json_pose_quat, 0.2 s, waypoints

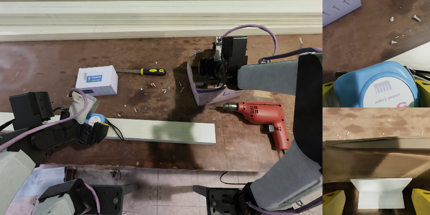R 477 -188 41, 73 3 -69, 4 -100 0, 71. L 226 229 67, 51 -25 -83, -42 -91 1, 73. Camera 62 -3 552, 41 3 -91, 2 -100 -3
{"right": {"position": [0.477, -0.188, 0.041], "rotation": [0.008, -0.918, -0.018, -0.396], "gripper": 0.071}, "left": {"position": [0.226, 0.229, 0.067], "rotation": [0.069, 0.933, -0.206, 0.287], "gripper": 0.073}}

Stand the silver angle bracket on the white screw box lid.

{"right": {"position": [0.478, -0.187, 0.040], "rotation": [-0.014, -0.918, -0.026, -0.396], "gripper": 0.072}, "left": {"rotation": [0.070, 0.933, -0.205, 0.287], "gripper": 0.068}}
